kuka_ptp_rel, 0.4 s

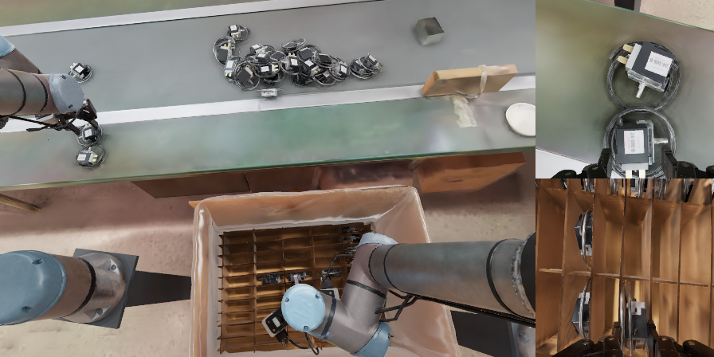R joints 163 -47 120 -163 -90 -30, 23 16 -121, 1 0 -100, -97 -23 -1, 28. L joints 99 -71 126 -144 -90 -17, 432 700 31, -1 -1 -100, -45 89 0, 52. Camera 50 52 737, 35 10 -93, 12 -99 -6

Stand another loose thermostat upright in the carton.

R: PTP_REL {A1 0.09, A2 -0.58, A3 0.02, A4 0.68, A5 -0.10, A6 0.10}
R: GRIP(41.8)
L: PTP_REL {A1 0.28, A2 0.04, A3 0.20, A4 -0.47, A5 -0.46, A6 0.29}
L: GRIP(12.1)
